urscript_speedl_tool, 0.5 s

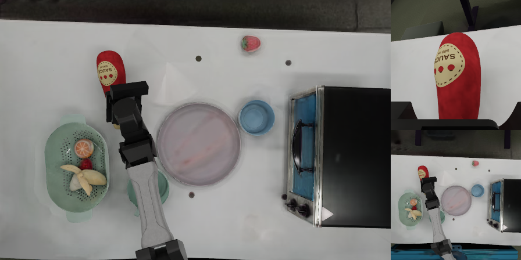R -208 962 93, -41 61 67, 90 39 19, 44. Camera 1046, 2 100 2, 100 -2 0

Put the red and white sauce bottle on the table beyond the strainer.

speedl(in_tool([-0.017, 0.004, 0.046, 0.08, -0.02, -0.04]), a=5)
rq_move(255)
